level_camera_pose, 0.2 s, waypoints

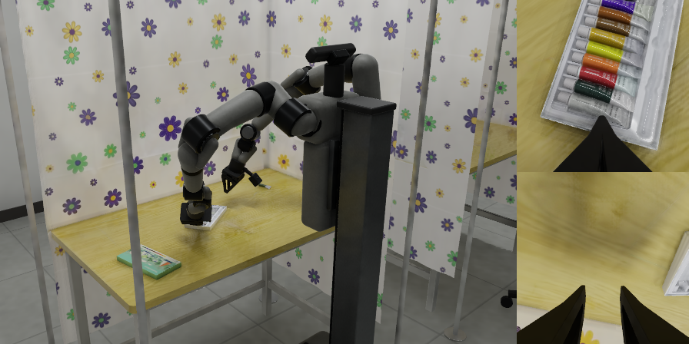R -116 766 1909, -33 94 13, -36 1 -93, 28. L -207 798 1673, -1 76 65, 100 2 0, 0. Camera 823, 0 34 94, 100 0 0
R471692727467594513464501407028 L448700668499576565600502500000

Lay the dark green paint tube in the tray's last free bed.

R481691740468593515457500410030 L449700667499577564600500500000
